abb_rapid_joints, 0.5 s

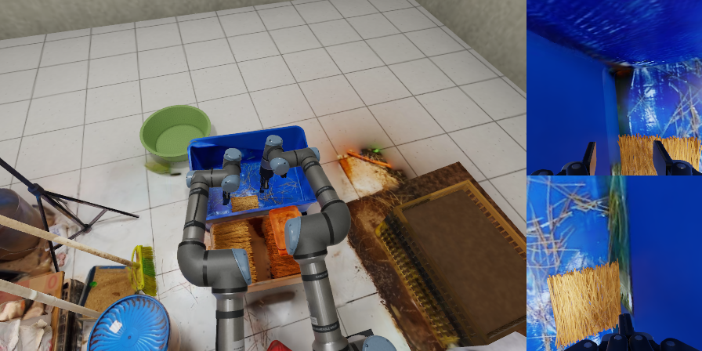R joints 87 -24 38 -90 -76 97, 811 -149 233, -22 25 -94, -95 17 27, 0. L joints -102 -162 -26 -92 103 -93, 810 48 235, -11 25 -96, 97 -17 -15, 53. Camera 63 51 1509, 54 -15 -83, -27 -96 0
T_ROB_R: MoveAbsJ [87.2,-24.1,38.0,-90.0,-76.0,96.6], vmax, fine, tool0;
T_ROB_R: g_MoveTo 0.4;
T_ROB_L: MoveAbsJ [-102.5,-161.7,-26.1,-91.8,102.6,-93.1], vmax, fine, tool0;
T_ROB_L: g_MoveTo 53.2;

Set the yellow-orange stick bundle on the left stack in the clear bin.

T_ROB_R: MoveAbsJ [87.1,-12.6,34.5,-98.0,-76.0,96.5], vmax, fine, tool0;
T_ROB_R: g_MoveTo 0.0;
T_ROB_L: MoveAbsJ [-102.5,-173.8,-21.1,-84.9,102.6,-93.1], vmax, fine, tool0;
T_ROB_L: g_MoveTo 53.6;
